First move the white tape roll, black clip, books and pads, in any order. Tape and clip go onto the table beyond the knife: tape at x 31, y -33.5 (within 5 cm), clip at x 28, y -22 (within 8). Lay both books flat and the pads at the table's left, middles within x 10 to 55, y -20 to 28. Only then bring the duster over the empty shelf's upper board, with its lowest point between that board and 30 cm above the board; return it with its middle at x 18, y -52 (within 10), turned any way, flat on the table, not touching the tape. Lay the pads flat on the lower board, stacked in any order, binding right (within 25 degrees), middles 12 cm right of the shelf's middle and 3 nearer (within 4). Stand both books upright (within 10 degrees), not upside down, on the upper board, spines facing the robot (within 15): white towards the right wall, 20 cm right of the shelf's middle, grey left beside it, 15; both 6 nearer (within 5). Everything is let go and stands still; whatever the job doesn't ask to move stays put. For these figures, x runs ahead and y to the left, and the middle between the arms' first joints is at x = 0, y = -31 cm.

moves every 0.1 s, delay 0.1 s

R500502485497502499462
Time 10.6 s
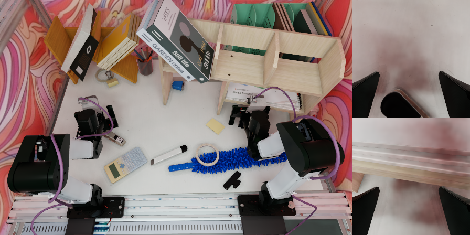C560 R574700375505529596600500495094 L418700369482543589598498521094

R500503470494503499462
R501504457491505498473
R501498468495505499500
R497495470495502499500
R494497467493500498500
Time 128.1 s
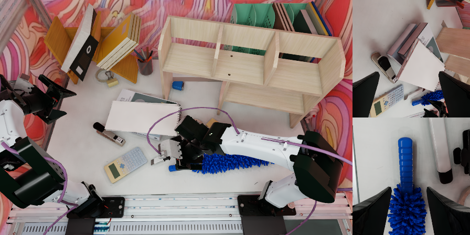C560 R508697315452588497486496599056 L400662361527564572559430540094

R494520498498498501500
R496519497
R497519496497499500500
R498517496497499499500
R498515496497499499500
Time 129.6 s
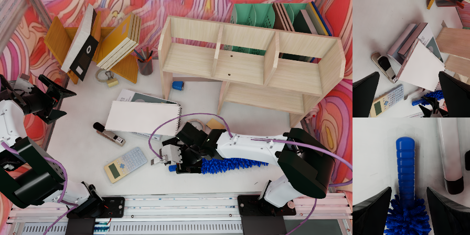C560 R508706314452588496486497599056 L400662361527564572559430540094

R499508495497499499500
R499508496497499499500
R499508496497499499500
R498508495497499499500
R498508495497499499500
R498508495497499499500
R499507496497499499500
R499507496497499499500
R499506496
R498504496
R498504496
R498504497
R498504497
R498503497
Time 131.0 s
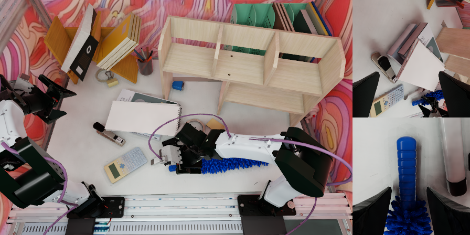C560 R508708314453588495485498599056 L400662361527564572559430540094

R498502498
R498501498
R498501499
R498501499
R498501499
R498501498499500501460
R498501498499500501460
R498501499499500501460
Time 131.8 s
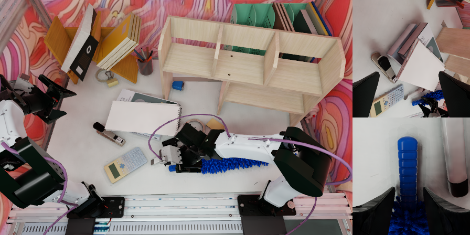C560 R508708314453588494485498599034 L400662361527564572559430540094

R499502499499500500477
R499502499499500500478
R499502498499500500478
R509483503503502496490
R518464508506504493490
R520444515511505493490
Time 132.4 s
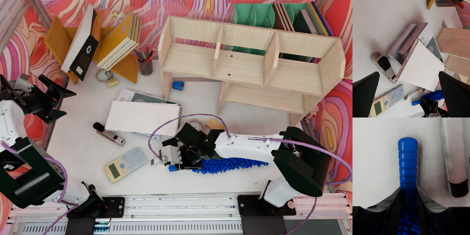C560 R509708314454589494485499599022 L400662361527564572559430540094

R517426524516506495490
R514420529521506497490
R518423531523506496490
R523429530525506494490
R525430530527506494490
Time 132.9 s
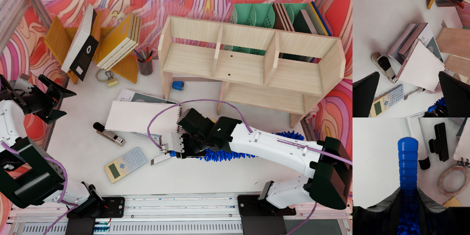C560 R510683321453587512490481598022 L400662361527564572559430540094

R526427531529506494490
R526424532531506495490
R524421531532506496490
R523420530533505496490
R523418530533506497490
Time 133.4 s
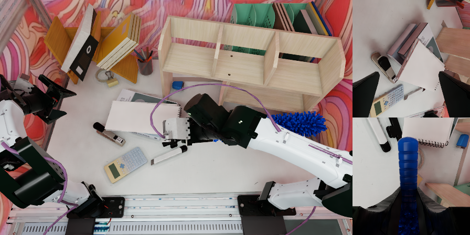C560 R515656332455578543495450586022 L400662361527564572559430540094

R523416530533506497490
R523413530533506498490
R520434522526505498490
R520433521526506498490
R519430522527506499490
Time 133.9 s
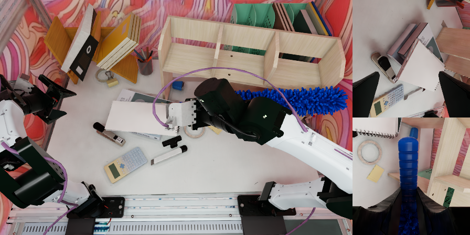C560 R518635340456564563497429570021 L400662361527564572559430540094

R518417526530505501490
R515430521525505502490
R514434526524504502490
R516435532523505503490
R517438541521505503490
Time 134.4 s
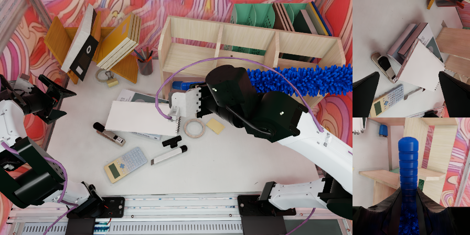C560 R521617347457547577497414551021 L400662361527564572559430540094

R514442546519505504490
R508454542515503503490
R506465542512502501490
R507469543510502501490
R509469543510503502490
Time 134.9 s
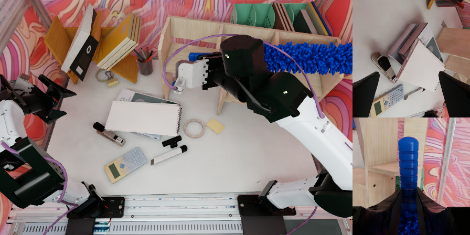C560 R525607362461538584501409542021 L400662361527564572559430540094

R511468544510504502490
R511469544510505501490
R511468543510505501490
R513469544509506501490
R514470544509507501490
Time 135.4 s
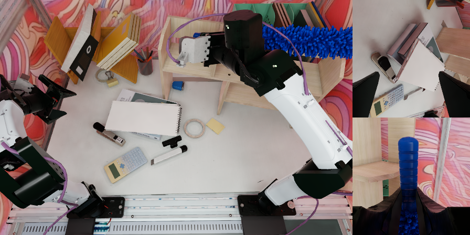C560 R529605380466537587503408540021 L400662361527564572559430540094

R513472539509507501490
R503476534508507500490
R495478527507506500490
R490477523507505501490
R491481514506505500490
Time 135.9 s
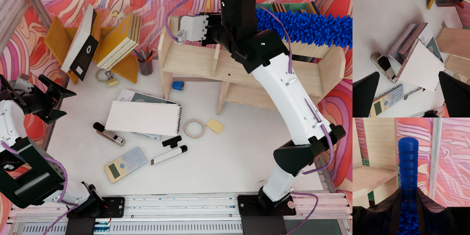C560 R529602396471533590506407537021 L400662361527564572559430540094

R492484505506504500490
R493484500505504500490
R495482498505504501490
R497481500506504501490
R498484500505504501490
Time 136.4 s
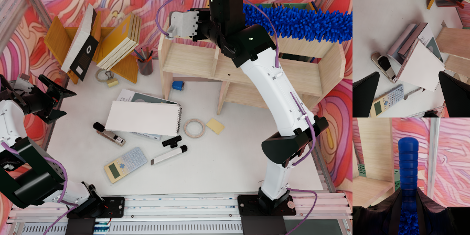C560 R524601399471532590506407535021 L400662361527564572559430540094

R498486500505504501490
R497484501505504501490
R499484500505504501490
R502483499505505501490
R505484497505505501490
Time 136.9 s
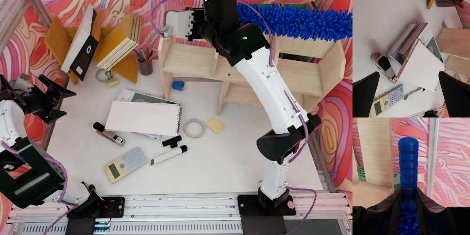C560 R521602400470532590505407535021 L400662361527564572559430540094

R506483497505505501490
R506483497505505501490
R506483497505504502490
R506483497505504502490
R505483497505504502490
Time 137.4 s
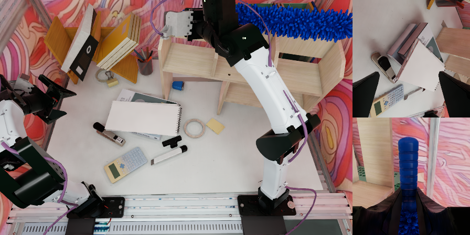C560 R521602400471532590505407535021 L400662361527564572559430540094

R506483497505504502490
R506483497505504501490
R506483497505504501490
R505483497505504502490
R506483497505504502490
R506483497505504502490
R505483497505504501490
R505483497505504501490
R506483497505504502490
R506483497505504502490
R506483497505504502490
R506483497505504502490
R506483497505504502490
R506483497505504501490
R505483497505504501490
R505483497505504501490
R506483497505504502490
R506483497505504502490
R508477484507506505490
R511471471509508508490
R513476458508507508490
R517469448509505508490
R520464449509505509490
R521468451508505508490
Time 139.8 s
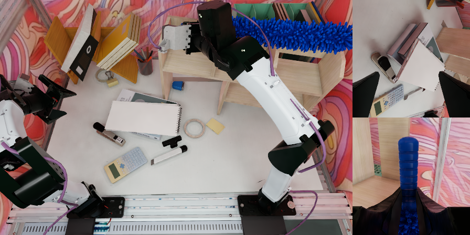C560 R520606389471536589505408538021 L400662361527564572559430540094

R519479454506504506490
R517493455503504503490
R514492469503504503490
R514491468503504503490
R515493464502504503490
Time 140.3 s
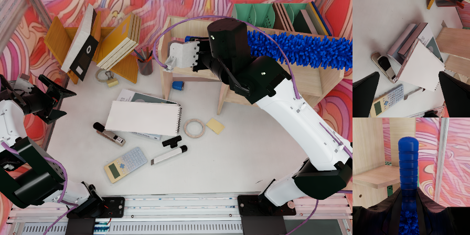C560 R523605373468534588506408538021 L400662361527564572559430540094

R516500456501503502490
R515501452499502503490
R516504454498502503490
R515508456496502503490
R511518460493501502490
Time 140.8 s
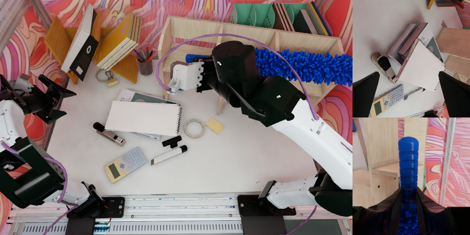C560 R523609355462538585506410543021 L400662361527564572559430540094

R508525464490501502490
R507528467488501502490
R505533471486500502490
R502535473485499503490
R501534476485499503490
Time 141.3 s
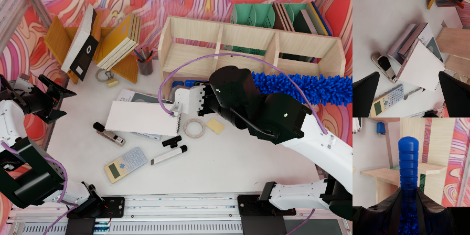C560 R522620344458549577505417556021 L400662361527564572559430540094

R498535476485498503490
R496536476484498504490
R497532479486498503490
R496532479485498504490
R495533479485498504490
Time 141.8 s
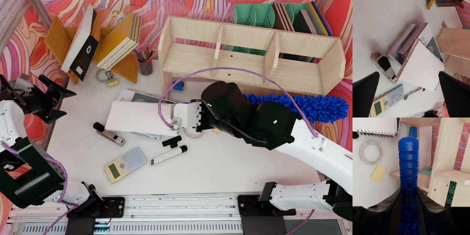C560 R519637336454564561503432573021 L400662361527564572559430540094

R496529481486498504490
R495531481486498504490
R493530481486498505490
R493528483487498505490
R492529484487498505490
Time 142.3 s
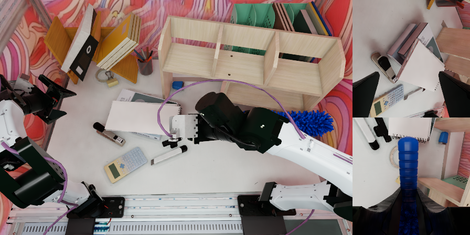C560 R517653328451576543499450586021 L400662361527564572559430540094

R490528485487498506490
R491527486488499506490
R491530487487499505490
R490532487486499505490
R490529489488500504490
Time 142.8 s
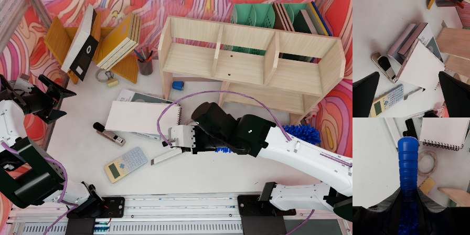C560 R515666321448581527496466594021 L400662361527564572559430540094

R490534489488500503490
R490536489488500503490
R492532491490500503490
R493533492490500502490
R492534492491501502490
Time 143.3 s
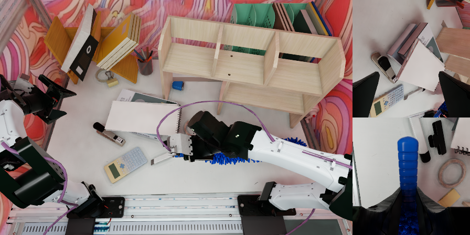C560 R513680316447584512493481598021 L400662361527564572559430540094

R493528494493501501490
R496531493494501500490
R497528493495501500490
R497527493495501500490
R500526495495501499490
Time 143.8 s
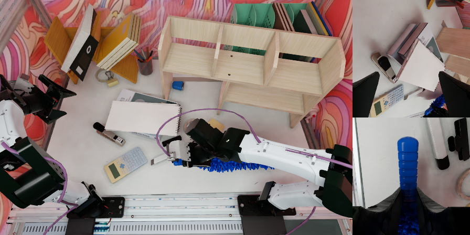C560 R513692313448586505491489599021 L400662361527564572559430540094

R498521496496502500490
R496516497497501501490
R495513496498501502490
R494509498498501502490
R494508498498501502490
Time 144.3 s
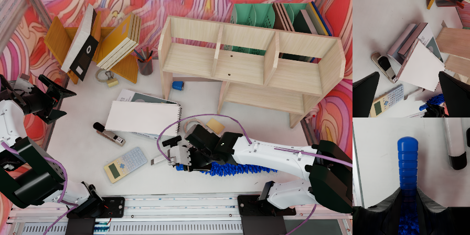C560 R516701311453588502491493599021 L400662361527564572559430540094

R494507498498501502490
R495507498498502502490
R496508497498502502490
R496508497498502502490
R496506498498502502490
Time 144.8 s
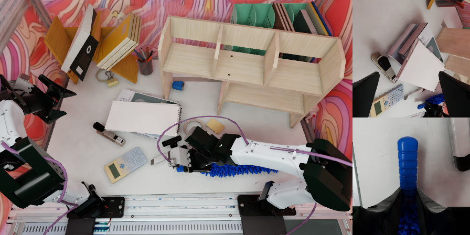C560 R516703311454589501491494599021 L400662361527564572559430540094

R495503498499502502490
R494501498499501503490
R494500498499502503490
R494500498499502503490
R495500498499502503490
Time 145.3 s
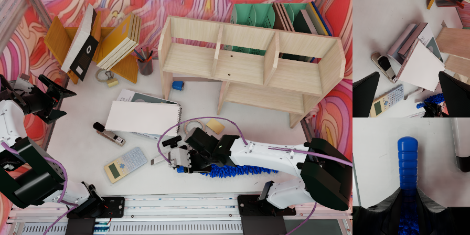C560 R516705311454589501491494599021 L400662361527564572559430540094

R495499498498502502490
R494499498498502502490
R494498498498501502490
R494498498498501502490
R494498498499502502490
R494498499499502503490
R494498499499502503490
R494498499499502502490
R494498499499502502490
R495498499499502502490
R495498499499502502490
R495498499499501502490
R495498499499501502490
R495498499499502502490
R495498499499502502490
R495498498499502502490
R495498499499502502490
R495498499499502502490
R495498499499501502490
R498504496496499499540
R501509492493497496540
R507495494494498494540
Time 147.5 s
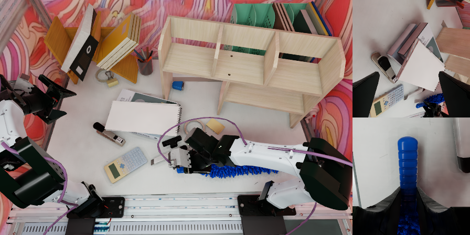C560 R516706310454589500491496599040 L400662361527564572559430540094

R512476497496499494515
R504455509505502497511
R496444519512504499506
R486449525520505500500
R480460529524507499500
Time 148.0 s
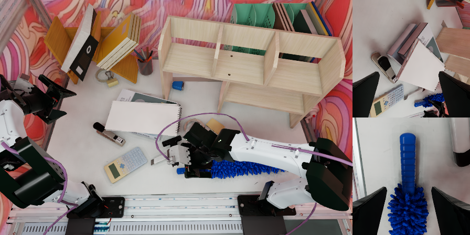C560 R516697312457590500490495599071 L400662361527564572559430540094

R486477520518506497500
R483481523520508497500
R477483528522510498500
R470482529526510498500
R464480531529511500500
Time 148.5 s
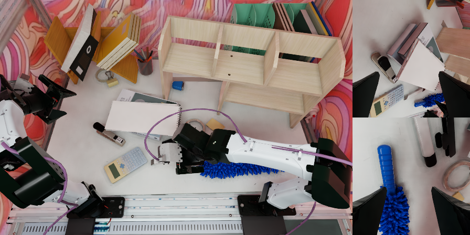C560 R509691317461590521491474596071 L400662361527564572559430540094

R464479532530512501500
R464478534531512501500
R465479533531512501500
R465478532531512502500
R466479530532512502500
